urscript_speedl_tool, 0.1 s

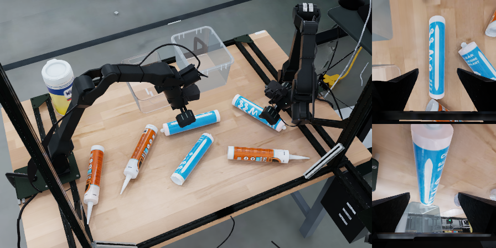R 302 1148 956, -50 82 30, -55 -3 -83, 80. L -7 1140 924, 28 95 10, 34 0 -94, 80. Camera 1225, 0 79 61, 100 0 0

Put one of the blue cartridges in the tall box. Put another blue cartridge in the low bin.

speedl(in_tool([0.033, -0.019, 0.011, 0.19, 0.20, 0.08]), a=5) # right
rq_move(0) # right
speedl(in_tool([0.038, -0.002, 0.022, -0.02, -0.20, 0.02]), a=5) # left
rq_move(0) # left
